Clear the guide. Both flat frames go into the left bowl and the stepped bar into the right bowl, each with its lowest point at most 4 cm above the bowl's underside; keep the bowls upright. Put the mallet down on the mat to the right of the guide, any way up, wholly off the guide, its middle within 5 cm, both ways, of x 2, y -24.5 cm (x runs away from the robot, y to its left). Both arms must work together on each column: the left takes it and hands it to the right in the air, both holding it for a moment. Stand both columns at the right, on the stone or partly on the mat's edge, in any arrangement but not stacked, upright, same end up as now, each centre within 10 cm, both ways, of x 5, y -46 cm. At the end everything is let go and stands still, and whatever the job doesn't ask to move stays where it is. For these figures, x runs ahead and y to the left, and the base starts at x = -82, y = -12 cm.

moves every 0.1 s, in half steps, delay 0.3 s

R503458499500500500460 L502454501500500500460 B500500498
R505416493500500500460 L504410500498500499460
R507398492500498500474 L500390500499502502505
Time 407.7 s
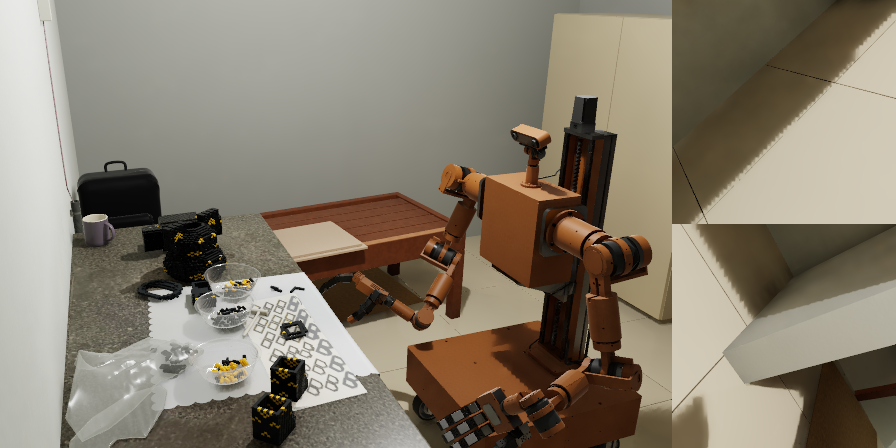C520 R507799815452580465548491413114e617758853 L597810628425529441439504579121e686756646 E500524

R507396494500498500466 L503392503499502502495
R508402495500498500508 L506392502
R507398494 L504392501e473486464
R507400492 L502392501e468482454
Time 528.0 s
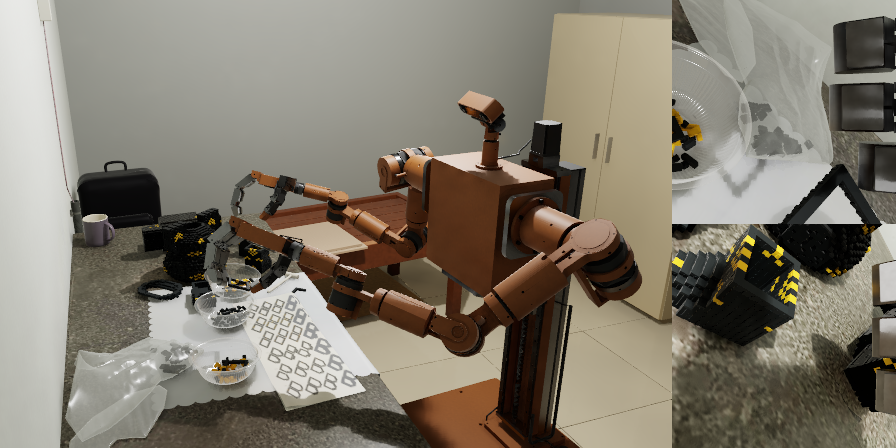C520 R430683772486586451567472432075e561706761 L441673606477590464414464465044e570671545 E491543

L496532399480504475500e488468469
L507528412486504475500e491470474
L511524420488502476500e492472477
L514520431492500479500e493476479
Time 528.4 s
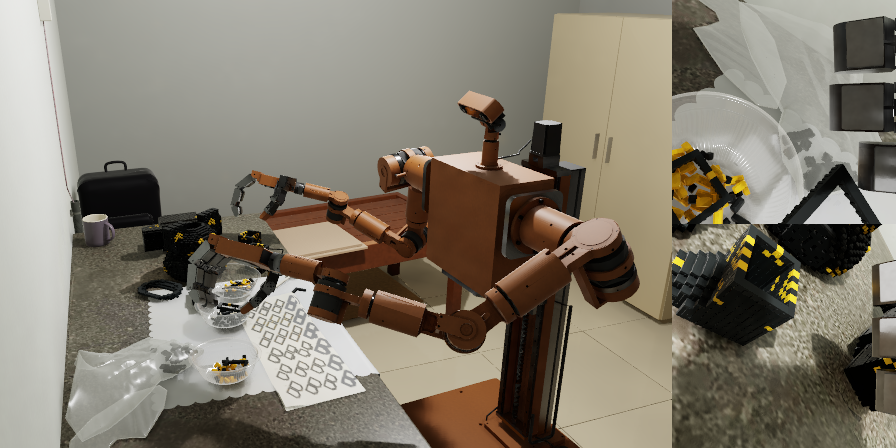C520 R430683772486586451567472432075e561706761 L438679590489589457407475472044e567665540 E491543

L515516442494500484500e497482482
L512510458495500488500e498488487
L507506475498498491500e497492495
L503502490e498498499
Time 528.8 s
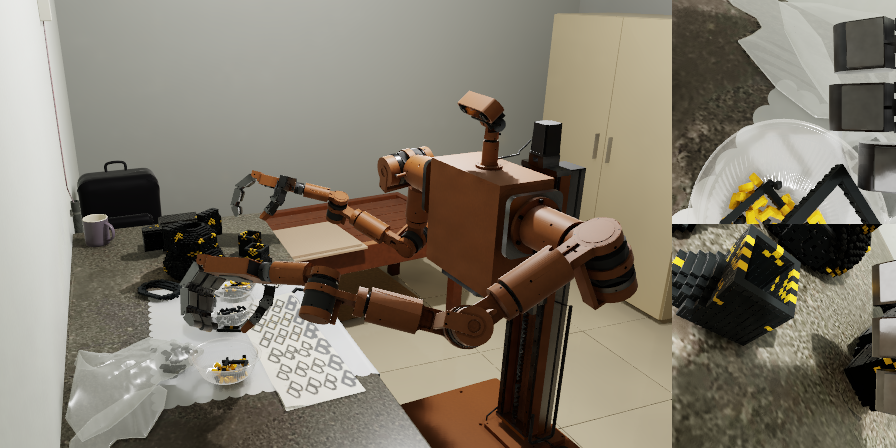C520 R430683772486586451567472432075e561706761 L441683575503587451404489475044e565659535 E491543

hold
hold
hold
hold
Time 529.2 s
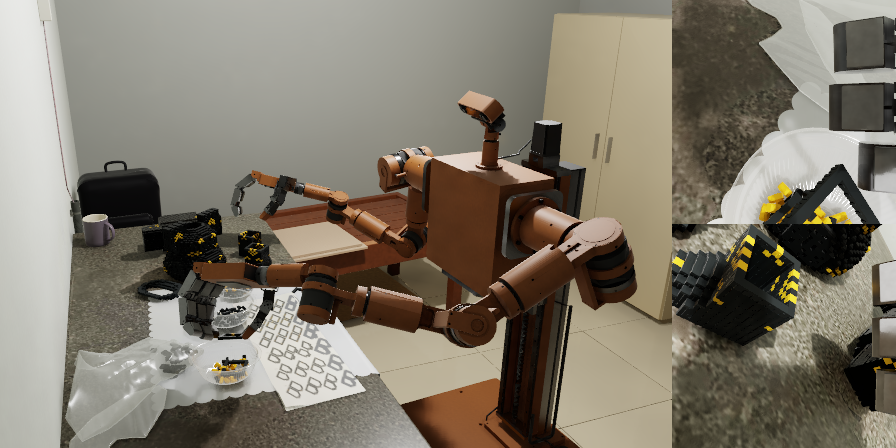C520 R430683772486586451567472432075e561706761 L442684570507586450404493474044e565658534 E491543

L500530500e505518506
L499582502e513546520
L501594502e516550523
L505558506e511530513
L502514501
hold
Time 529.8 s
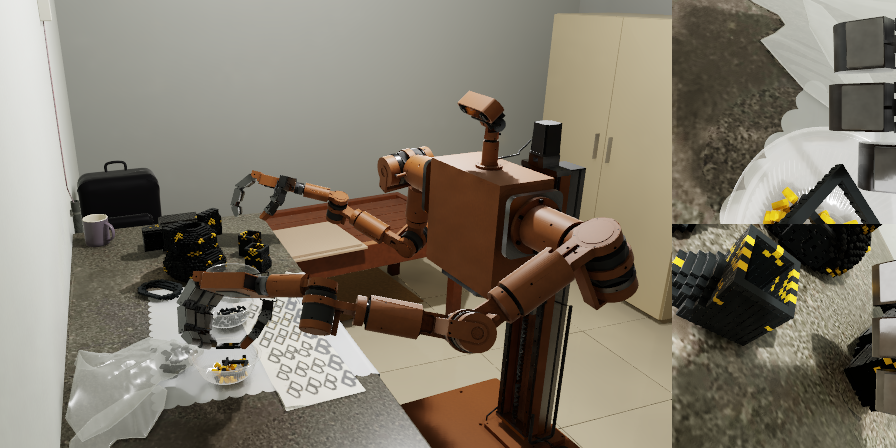C520 R430683772486586451567472432075e561706761 L442693569507586449404492474044e566661535 E491543

hold
hold
hold
L502498501500500500521
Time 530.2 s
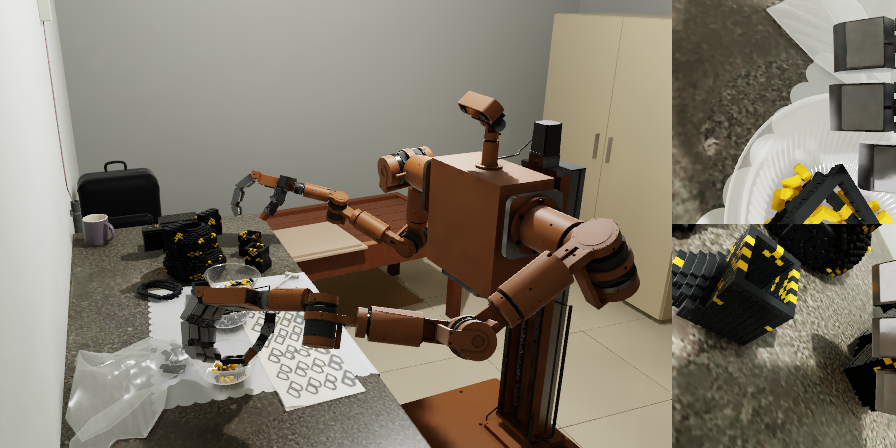C520 R430683772486586451567472432075e561706761 L442699570508586450404494474044e567665537 E491543

L504496501500500500521
L502496499499500502505
hold
L500490500
L500478500
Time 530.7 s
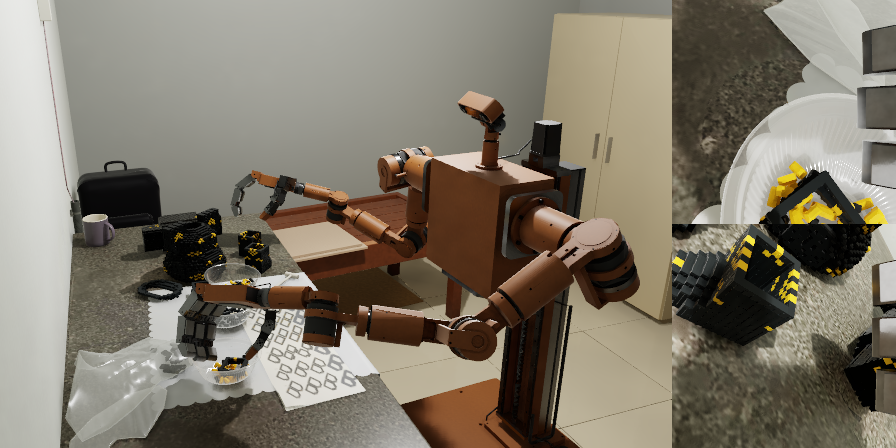C520 R430683772486586451567472432075e561706761 L443697571507586450404493474062e567665537 E491543

L500450500
L500426500
L499416498
L499418498
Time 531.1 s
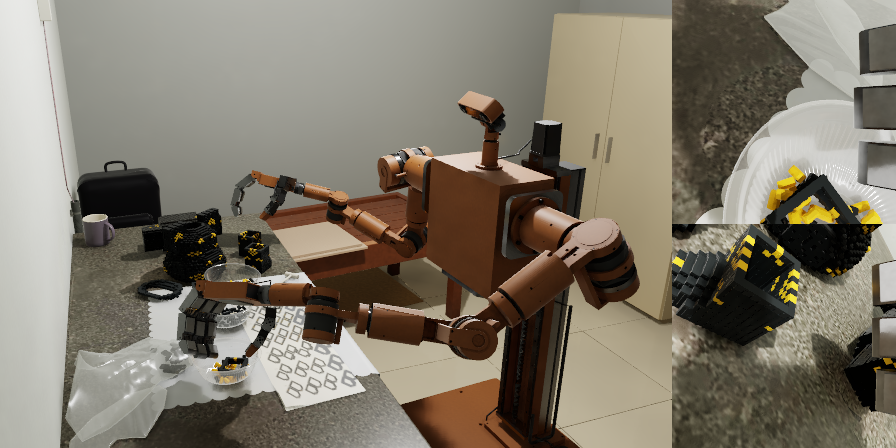C520 R430683772486586451567472432075e561706761 L443692571508586450404494474064e566662535 E491543

L499452498e490480507
L501486498e497500512
hold
hold
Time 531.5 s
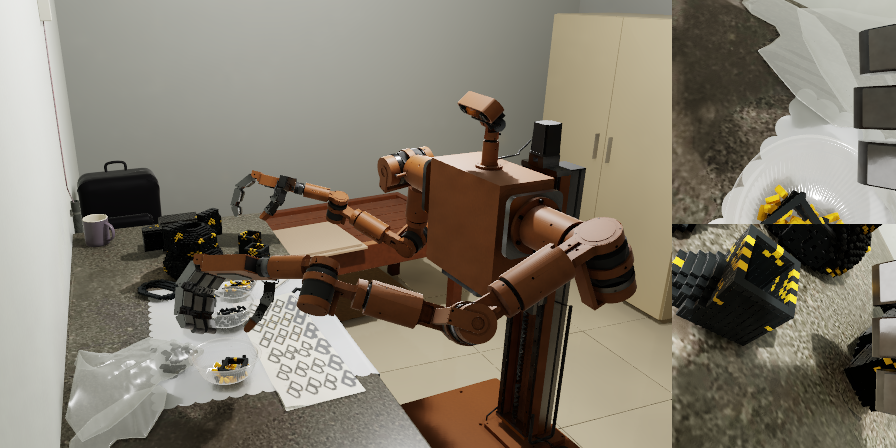C520 R430683772486586451567472432075e561706761 L442677570507586450404492474064e564656533 E491543

hold
hold
hold
hold
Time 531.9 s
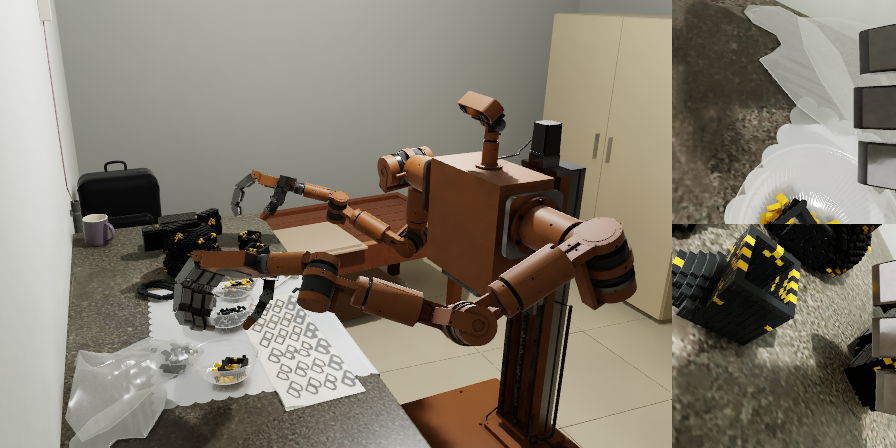C520 R430683772486586451567472432075e561706761 L442677569507586450404492474064e564656534 E491543

hold
hold
hold
hold
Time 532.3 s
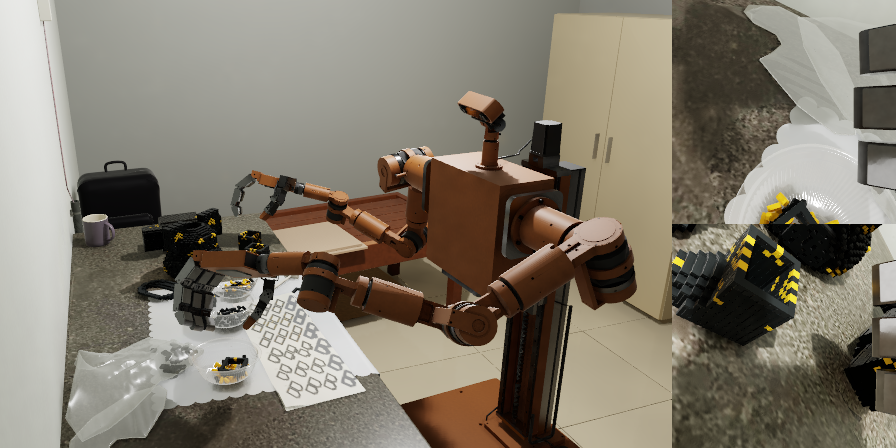C520 R430683772486586451567472432075e561706761 L442677570507586450404492474064e564656534 E491543

hold
hold
hold
hold
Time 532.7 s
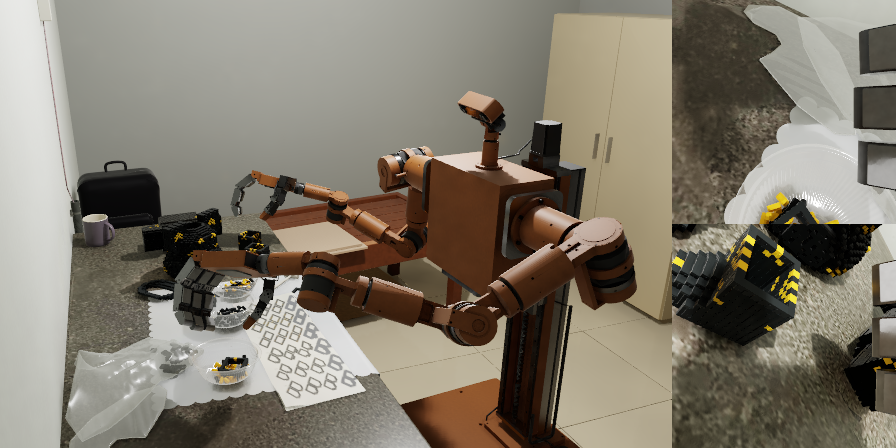C520 R430683772486586451567472432075e561706761 L442677570507586450404492474064e564656534 E491543

hold
hold
hold
hold
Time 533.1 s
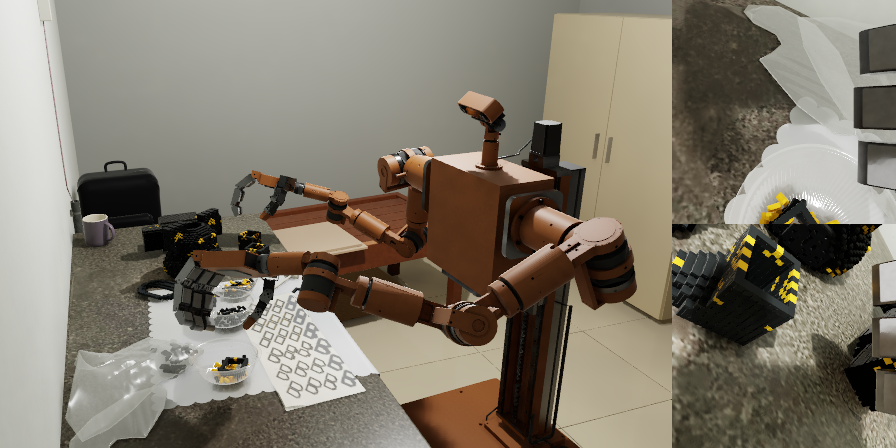C520 R430683772486586451567472432075e561706761 L442677570507586450404492474064e564656534 E491543

done
